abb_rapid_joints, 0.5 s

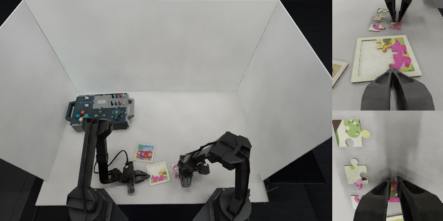R joints 46 20 53 -3 16 140, 164 -112 12, 1 1 -100, -100 1 -1, 6. L joints -10 57 62 66 -79 27, 161 70 13, 12 -92 -36, -99 -13 0, 0. Camera -109 -4 1018, 56 -2 -83, -2 -100 2
T_ROB_R: MoveAbsJ [46.4,19.9,53.5,-2.6,16.2,140.1], vmax, fine, tool0;
T_ROB_R: g_MoveTo 6.3;
T_ROB_L: MoveAbsJ [-9.5,56.9,61.9,65.9,-79.4,26.5], vmax, fine, tool0;
T_ROB_L: g_MoveTo 0.0;

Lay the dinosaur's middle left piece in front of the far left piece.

T_ROB_R: MoveAbsJ [46.1,17.7,53.9,-1.8,18.6,139.0], vmax, fine, tool0;
T_ROB_R: g_MoveTo 18.0;
T_ROB_L: MoveAbsJ [-9.9,58.2,60.9,63.8,-77.1,26.4], vmax, fine, tool0;
